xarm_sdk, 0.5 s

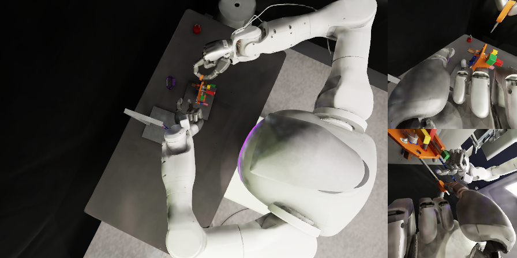R 444 -157 285, 12 82 -56, -99 10 -6, 7, tips -46 -80 194, -45 -92 194, -29 -70 100, -9 -76 95, 8 -85 85. L 471 -62 202, 55 -83 -5, -66 -40 -64, 30, tips -47 77 194, -44 115 194, -23 78 97, -4 79 90, 17 85 83. Camera 347 107 1089, 4 -9 -100, -90 -44 0
right.set_servo_cartesian([443.9, -156.6, 285.5, -173.9, 55.4, -90.8])
right.set_gripper_position(62)
right.move_thumb(-46.1, -80.1, 193.6)
right.move_index(-44.8, -92.4, 193.7)
right.move_middle(-29.2, -70.3, 100.1)
right.move_ring(-9.1, -75.6, 95.2)
right.move_little(8.5, -85.0, 84.8)
left.set_servo_cartesian([471.2, -62.1, 202.0, -94.5, -50.0, -142.9])
left.set_gripper_position(257)
left.move_thumb(-46.5, 77.4, 194.4)
left.move_index(-44.2, 114.6, 194.0)
left.move_middle(-23.4, 77.7, 97.2)
left.move_ring(-3.7, 78.7, 90.5)
left.move_little(16.5, 85.3, 83.2)

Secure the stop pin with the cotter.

right.set_servo_cartesian([445.9, -147.7, 279.0, -174.0, 55.4, -90.9])
right.set_gripper_position(0)
right.move_thumb(-46.0, -80.2, 193.5)
left.set_servo_cartesian([471.2, -62.1, 202.2, -94.4, -49.9, -143.0])
left.set_gripper_position(272)
left.move_thumb(-46.5, 77.6, 194.4)
left.move_index(-44.0, 113.9, 193.8)
left.move_middle(-23.5, 77.7, 97.1)
